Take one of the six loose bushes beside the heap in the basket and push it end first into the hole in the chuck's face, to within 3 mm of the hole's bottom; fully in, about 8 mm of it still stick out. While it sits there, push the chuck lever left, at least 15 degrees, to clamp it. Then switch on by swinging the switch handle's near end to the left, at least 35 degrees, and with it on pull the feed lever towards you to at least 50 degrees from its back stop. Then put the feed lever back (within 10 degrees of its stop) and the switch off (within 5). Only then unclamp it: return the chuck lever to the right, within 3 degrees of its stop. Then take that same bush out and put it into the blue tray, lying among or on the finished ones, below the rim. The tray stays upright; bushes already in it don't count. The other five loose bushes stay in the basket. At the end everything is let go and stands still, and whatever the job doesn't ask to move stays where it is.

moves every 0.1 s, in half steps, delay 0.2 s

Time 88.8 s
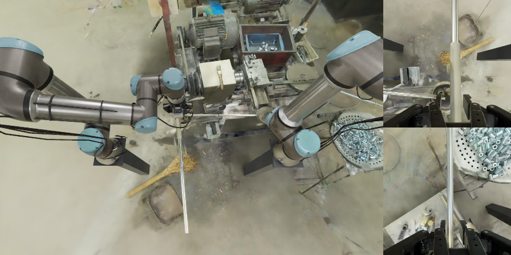C569 R714741406500600500459500409026 L481722350499600501400499492040

L496498500
hold
hold
hold
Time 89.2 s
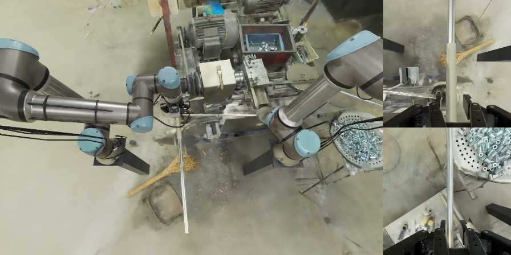C569 R714741406500600500459500409026 L479721350500600500400500491040

hold
R490498506
R465492525500496500500
R424484552500490500500
R373472582500484500500
R318460606500478500500
R264450621500472500500
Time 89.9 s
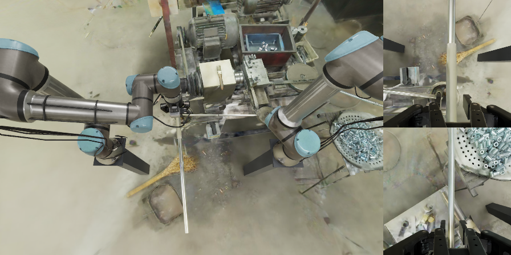C569 R710741409499600500461499408026 L479721350500600500400500491040

R304456597502476499500
R266450592502472499500
R229444581502470499500
R277454560500474500500
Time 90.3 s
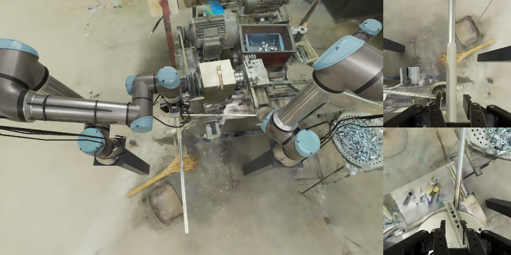C569 R687736422499600499470499405026 L479721350500600500400500491040

R235448549500470500500
R303460530500478500500
R257452516500474500500
R221446496502470499500
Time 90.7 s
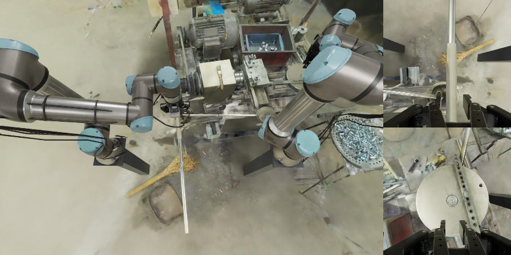C569 R658731430499600500481499402026 L479721350500600500400500491040

R268454490502474499500
R241450469502472499500
R234448446500470500500
R289458450500476500500
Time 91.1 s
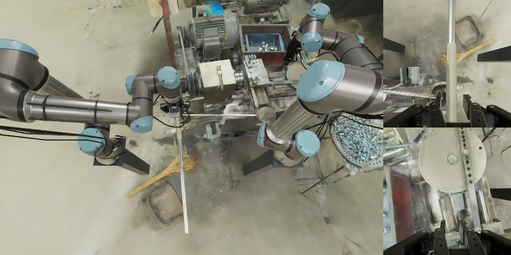C569 R628725432500600500492500400026 L479721350500600500400500491040

R282454431500474500500
R292456419500474500500
R301456411500474500500
R324460413500478500500
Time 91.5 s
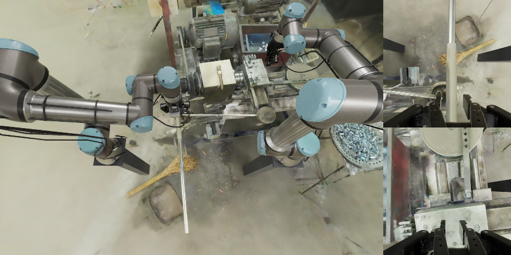C569 R600720426500600500504500400026 L479721350500600500400500491040

R366468428502482499500
R414478450502488499500
R450486470502494499500
R474490484
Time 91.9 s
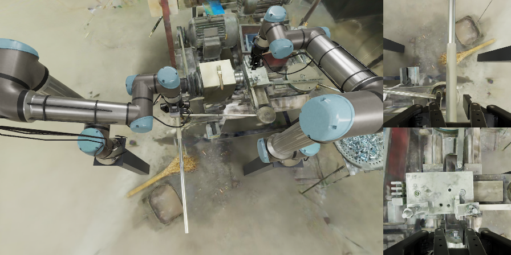C569 R579716416500600499513499401026 L479721350500600500400500491040

R488494492
R494496496
R499496498
hold
